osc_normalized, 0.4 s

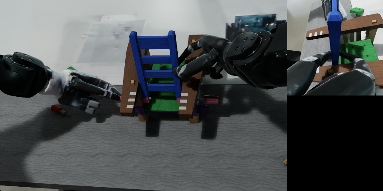R 470 -52 154, -10 83 -54, 98 -3 -21, 14, tips 3 93 172, 5 131 183, -7 91 119, -28 92 121, -46 95 119. L 455 78 76, -18 -97 -19, 71 0 -70, 3, tips 14 111 161, 16 142 167, 22 103 108, 41 105 108, 58 110 105. Camera -27 -184 720, 58 25 -77, 16 -97 -19

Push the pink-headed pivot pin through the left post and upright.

[0.000, 0.000, 0.000, 0.000, 0.000, 0.000, 1.00, 0.000, 0.000, 0.000, 0.000, 0.000, 0.000, 0.000, 0.000, 0.000, 0.000, 0.000, 0.000, 0.000, 0.000, 0.000, 0.006, 0.013, 0.007, -0.008, -0.002, 0.011, 0.31, 0.000, -0.042, 0.013, 0.002, 0.077, 0.017, 0.000, 0.000, 0.000, 0.000, 0.000, 0.000, 0.000, 0.000, 0.000]
